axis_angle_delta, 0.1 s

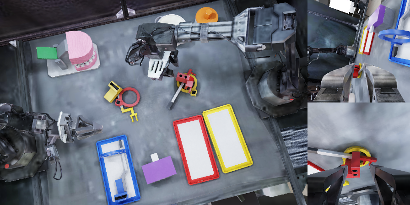R 137 -118 78, -22 -40 -89, 86 -50 1, 35. L -14 167 118, -32 -94 -15, -23 23 -95, 13. Camera -159 20 887, 24 -5 -97, -23 -97 -1

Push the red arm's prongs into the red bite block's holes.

right position: -0.5 0.0 -0.5; rotation: -0.90 -0.41 0.12 0.7; gripper: 3.5
left position: 0.0 0.0 0.0; rotation: -0.73 -0.56 -0.39 0.1; gripper: 1.4
